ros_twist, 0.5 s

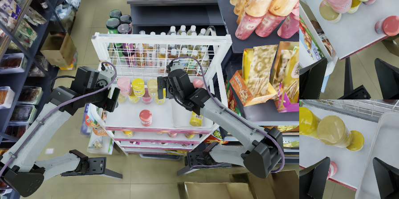R 307 -115 210, 75 27 -60, 22 -96 -15, 79. L 248 154 239, 50 -36 -79, -54 -84 3, 86. Camera -101 -22 896, 46 -1 -89, -5 -100 -1

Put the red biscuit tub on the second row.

right_twist: {linear: {x: -0.042, y: -0.068, z: -0.038}, angular: {x: -0.15, y: 0.35, z: -0.29}}
right_gripper: {position: 0.079}
left_twist: {linear: {x: -0.011, y: -0.090, z: -0.069}, angular: {x: -0.06, y: -0.08, z: -0.18}}
left_gripper: {position: 0.087}
